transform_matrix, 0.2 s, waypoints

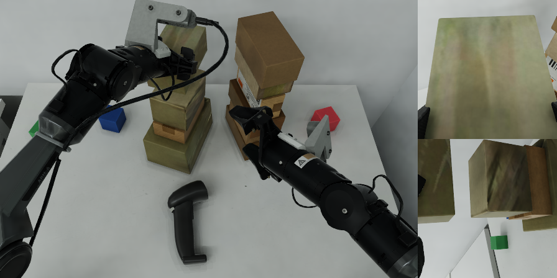R 323 -89 284, 76 55 -35, -19 -33 -92, 94. L 470 43 325, 75 -32 -57, -35 -94 7, 74. Camera -19 -9 779, 55 -3 -83, -1 -100 3
right matrix: 0.622 -0.191 0.760 0.323 -0.770 -0.329 0.547 -0.089 0.145 -0.925 -0.352 0.284; gripper: 0.094
left matrix: 0.559 -0.346 0.754 0.470 -0.142 -0.935 -0.324 0.043 0.817 0.074 -0.572 0.325; gripper: 0.074

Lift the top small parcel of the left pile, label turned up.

right matrix: 0.564 -0.112 0.818 0.333 -0.823 -0.156 0.546 -0.064 0.066 -0.981 -0.180 0.313
left matrix: 0.589 -0.268 0.762 0.451 0.057 -0.927 -0.370 0.049 0.806 0.261 -0.531 0.351; gripper: 0.034
